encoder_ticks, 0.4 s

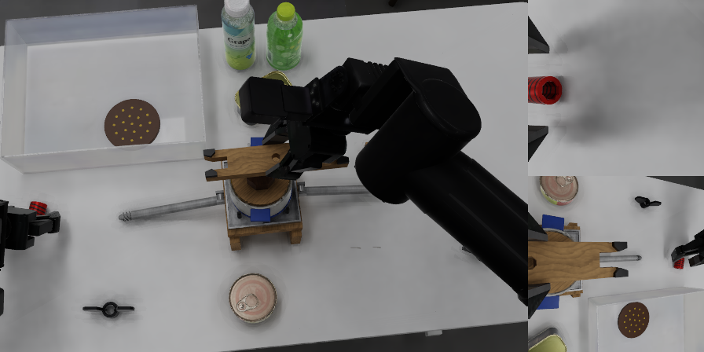R joints -63 -23 62 -79 -2 41 73, 533 -12 222, -4 50 -87, 100 8 0, 40. L joints -71 53 -106 -69 -82 -27 -7, 513 391 27, 42 -7 -91, 16 99 0, 69. Camera 217 14 1034, 33 -1 -94, -3 -100 0
1337,1786,2751,1150,2026,2511,2881,40,1239,2653,840,1265,1113,1736,1967,69

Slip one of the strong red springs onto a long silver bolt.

1344,1820,2760,1176,2030,2511,2860,26,1248,2642,838,1282,1111,1741,1974,69
